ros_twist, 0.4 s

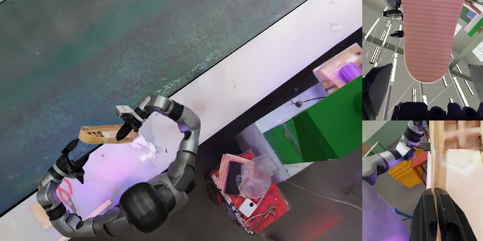R 245 -31 245, -19 96 -19, 82 5 -57, 3. L 286 94 267, 20 -98 9, 86 13 -50, 81. Camera 9 -138 1468, 13 -9 -99, -59 -81 0

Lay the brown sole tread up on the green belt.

right_twist: {linear: {x: 0.000, y: -0.001, z: 0.001}, angular: {x: 0.00, y: 0.00, z: 0.00}}
right_gripper: {position: 0.000}
left_twist: {linear: {x: 0.003, y: -0.025, z: 0.000}, angular: {x: 0.00, y: 0.00, z: 0.01}}
left_gripper: {position: 0.081}
